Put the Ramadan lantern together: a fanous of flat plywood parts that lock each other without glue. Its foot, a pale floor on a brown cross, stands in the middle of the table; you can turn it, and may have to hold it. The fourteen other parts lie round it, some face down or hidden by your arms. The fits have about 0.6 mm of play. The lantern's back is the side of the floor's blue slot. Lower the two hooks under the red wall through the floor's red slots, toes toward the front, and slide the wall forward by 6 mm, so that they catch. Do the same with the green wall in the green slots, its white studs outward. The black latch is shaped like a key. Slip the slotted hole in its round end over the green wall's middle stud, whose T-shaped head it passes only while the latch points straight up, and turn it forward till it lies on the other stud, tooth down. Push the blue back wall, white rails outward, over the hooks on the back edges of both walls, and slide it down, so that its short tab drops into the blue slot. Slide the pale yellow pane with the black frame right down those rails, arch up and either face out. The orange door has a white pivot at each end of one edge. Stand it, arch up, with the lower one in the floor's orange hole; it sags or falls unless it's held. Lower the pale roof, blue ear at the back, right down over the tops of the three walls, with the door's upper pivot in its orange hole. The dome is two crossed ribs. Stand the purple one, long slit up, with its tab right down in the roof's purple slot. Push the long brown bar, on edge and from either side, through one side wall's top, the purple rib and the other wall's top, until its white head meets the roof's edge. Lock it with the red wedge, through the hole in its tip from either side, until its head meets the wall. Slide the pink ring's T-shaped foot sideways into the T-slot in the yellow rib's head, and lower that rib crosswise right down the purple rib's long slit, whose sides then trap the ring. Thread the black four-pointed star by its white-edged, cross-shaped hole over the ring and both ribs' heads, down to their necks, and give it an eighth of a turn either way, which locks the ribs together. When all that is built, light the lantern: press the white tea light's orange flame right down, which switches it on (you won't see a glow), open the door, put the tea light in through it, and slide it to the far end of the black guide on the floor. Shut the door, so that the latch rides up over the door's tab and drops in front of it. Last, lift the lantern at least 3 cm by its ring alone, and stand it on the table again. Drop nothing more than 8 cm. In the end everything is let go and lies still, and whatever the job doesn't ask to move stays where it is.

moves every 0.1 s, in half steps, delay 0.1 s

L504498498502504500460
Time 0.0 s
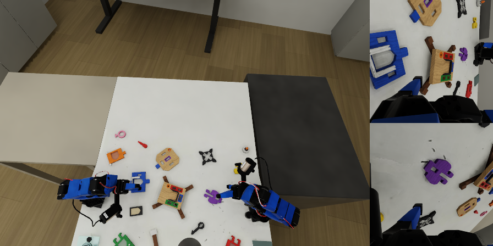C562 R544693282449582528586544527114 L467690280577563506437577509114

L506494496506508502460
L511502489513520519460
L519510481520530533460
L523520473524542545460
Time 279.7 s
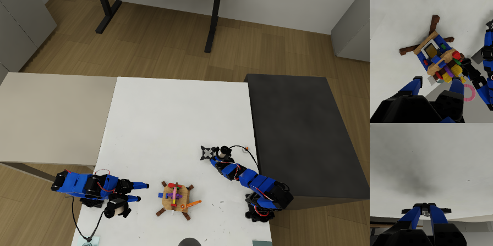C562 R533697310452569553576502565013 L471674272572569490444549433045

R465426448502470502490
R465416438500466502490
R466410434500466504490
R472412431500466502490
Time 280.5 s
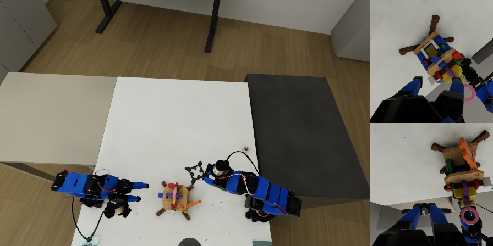C562 R520665283432570523535503594013 L471674272572569490444549433045

R441464441498468500490
R437474443500472502490
R448490463500482500490
R461496482500492504490
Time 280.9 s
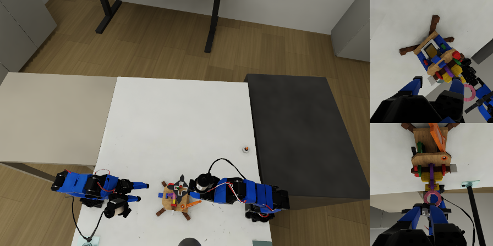C562 R508658270429570507513504599013 L471674272572569490444549433045

R480502495
R492506500
R496502500
R496502500
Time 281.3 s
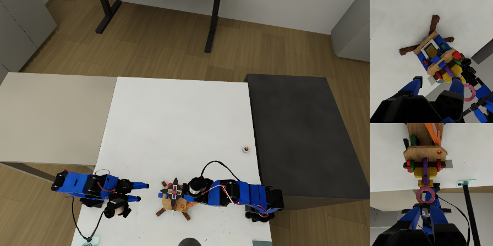C562 R505658269428569505510504599013 L471674272572569490444549433045

R496504502
R498502502
hold
hold
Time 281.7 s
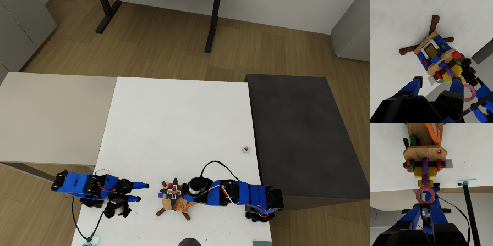C562 R504658269428569505510504599013 L471674272572569490444549433045

hold
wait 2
R502502504498502500490
R502504504498504500490
R504508506
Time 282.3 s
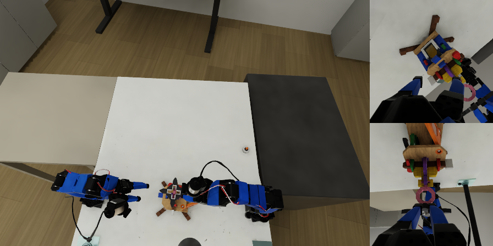C562 R504658269428570505511504599013 L471674272572569490444549433045

R504508508498504500490
R502510506
R502510504
R502508504500502498490
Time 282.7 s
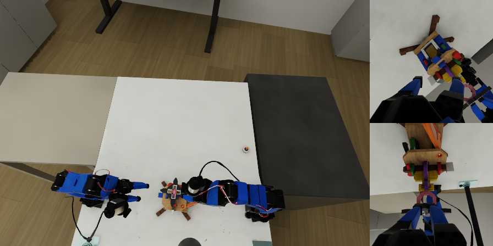C562 R504661269429570505513505599013 L471674272572569490444549433045

R502508504
R502510504
R502510504500502498490
R502508504
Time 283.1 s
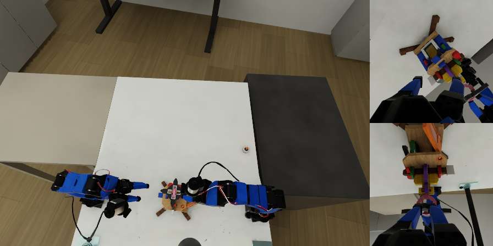C562 R504662269430571505513505599013 L471674272572569490444549433045

R502508504
R502510502
R502512502
R502510502500500498490
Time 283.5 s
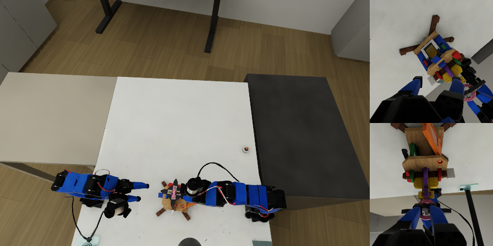C562 R504664269430571505513505599013 L471674272572569490444549433045

R502510500
R502512500
R502512500
R502512500500500496490
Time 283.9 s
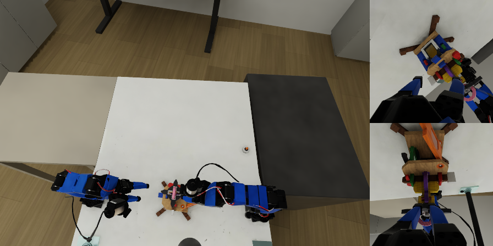C562 R504667269431572505513505599013 L471674272572569490444549433045

R502514500500500494490
R500512500
R500510500
R502512500500500496490
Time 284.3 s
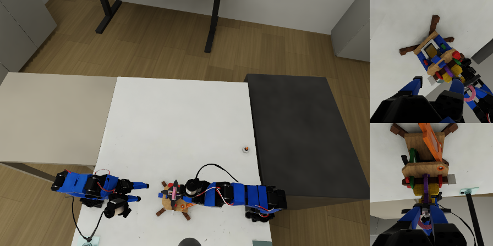C562 R504668269431572505513505599013 L471674272572569490444549433045

R504508506500500494490
R503504510502502494490
R502504500500500496490
R502504492498498500490
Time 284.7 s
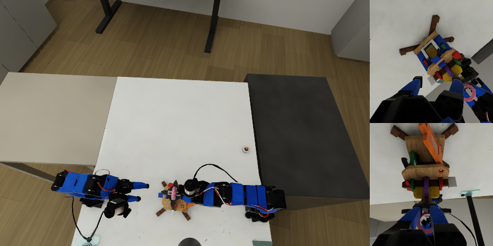C562 R504669269432574505513505599013 L471674272572569490444549433045

R502504492
R502508500500500502490
R504510506502500504490
R506512508504500502490
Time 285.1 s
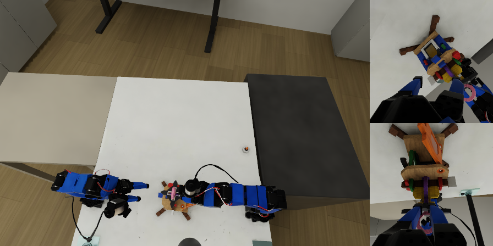C562 R504669269430571505513506599013 L471674272572569490444549433045

R504514504502500496490
R502516504499500490490
R502518504499502488490
R504518504499502488490
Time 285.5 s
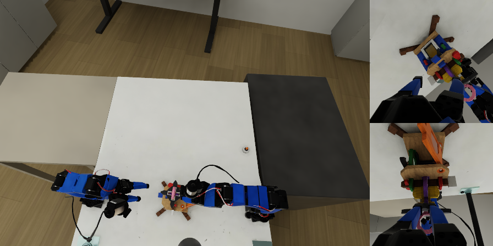C562 R504670269429570505513505599013 L471674272572569490444549433045

R506520504500500492490
R504522504502500496490
R506528504502500496490
R508532504502500496490
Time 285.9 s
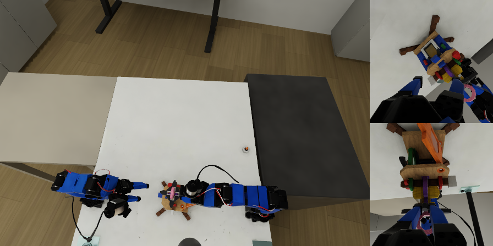C562 R504672269430571505513505599013 L471674272572569490444549433045

R502510504
R504504504
R504502504
R502502504
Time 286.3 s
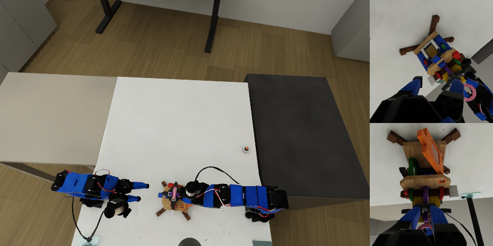C562 R504675269430572505513505599013 L471674272572569490444549433045

R502504504
R504504504
R502502502
R502502502
hold
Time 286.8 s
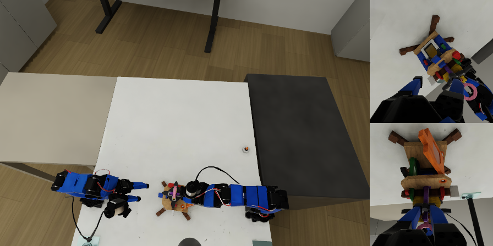C562 R504674269431572506513505599013 L471674272572569490444549433045

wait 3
R498500500500500500514
R498500498500500500514
R504500500505496510511
R510500501511492519500
R503500490509490514500
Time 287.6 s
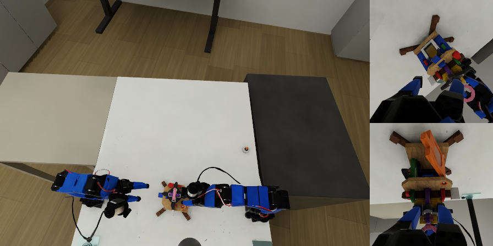C562 R505675269428569506511502599025 L471674272572569490444549433045

R495502478502490502500
R493498478500490502500
R493498478500492502500
R493496480500492502500
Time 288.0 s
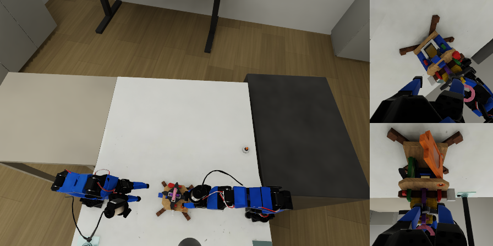C562 R505676267425567504506500600025 L471674272572569490444549433045

R493496480500492502500
R493494482500494502500
R491494482500494502500
R491496482500494502500
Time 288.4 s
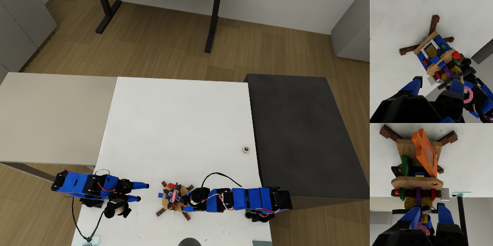C562 R504675265425566501502500600025 L471674272572569490444549433045

R491496482500494502500
R493496488
R496496492
R498498492
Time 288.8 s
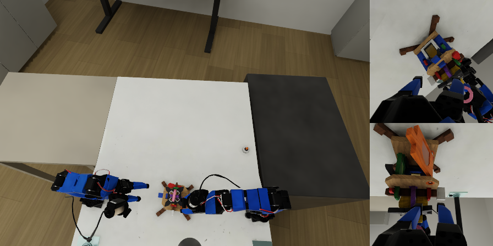C562 R504675263425566500500500600025 L471674272572569490444549433045

R498498492
R498496494
R498496494
R498498496
hold
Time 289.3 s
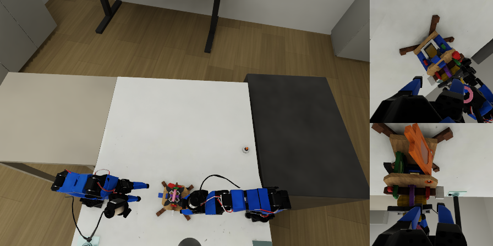C562 R503675263425566499499500600025 L471674272572569490444549433045

hold
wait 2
R504500506500502502500
R509500514500506500500
R513502513500506496500
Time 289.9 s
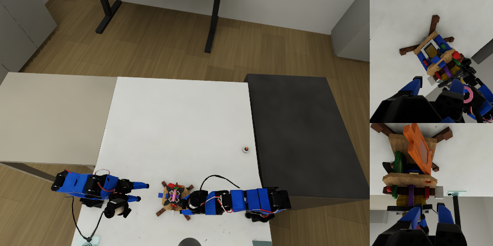C562 R504675262424566499499500600025 L471674272572569490444549433045

R513502509
R528500509500504496475
R543494510500504496475
R541514524499510490486
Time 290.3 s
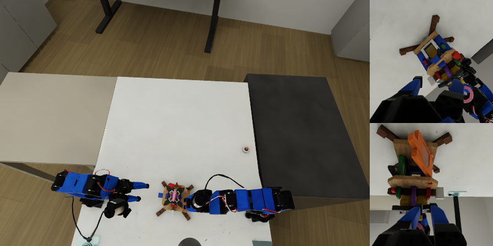C562 R507674263424566500500500600007 L471674272572569490444549433045

R540542534499516480500
R530566536499518478500
R518578537499518480500
R511566523499512486500
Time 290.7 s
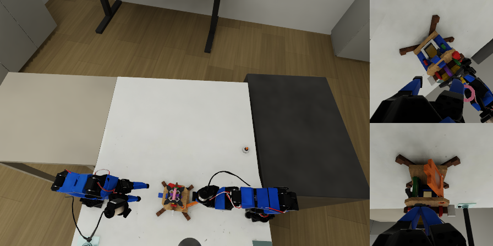C562 R514685270434574507511501599000 L471674272572569490444549433045

R509550510500506492500
R504528506
R506516504
R502504504
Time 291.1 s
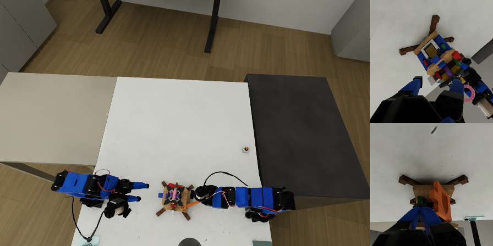C562 R515691271436576507512501599000 L471674272572569490444549433045

R504504504
R502504504
R502504504
R504504504
R502502504
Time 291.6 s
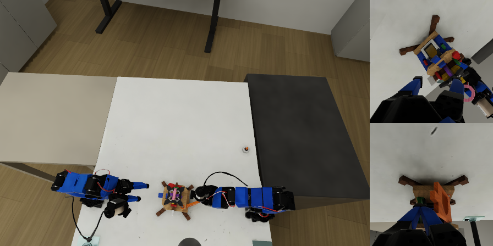C562 R515692271436577507512501599000 L471674272572569490444549433045

hold
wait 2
R502498496500498500500
R501496490500496500500
R507498480500490498500
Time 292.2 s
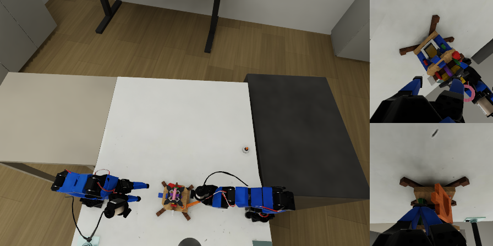C562 R515692271436577508513501599000 L471674272572569490444549433045

R511498471500486498500
R512502465500484494500
R512502463500482494500
R506500462500480498500
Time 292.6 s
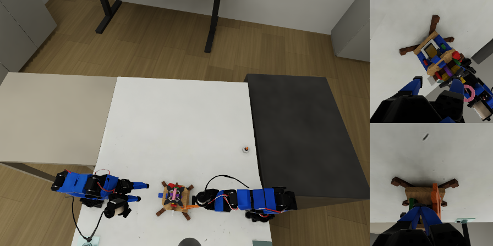C562 R516691266437578502504500600000 L471674272572569490444549433045

R502500462500480498500
R496500462500482500500
R490498462500482502500
R486498467500484502500
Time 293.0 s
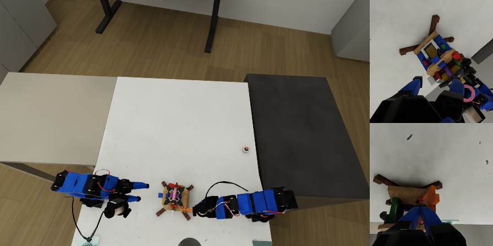C562 R517691258438578495492500600000 L471674272572569490444549433045

R486496471500486502500
R493498480500490500500
R495498488
R498500492
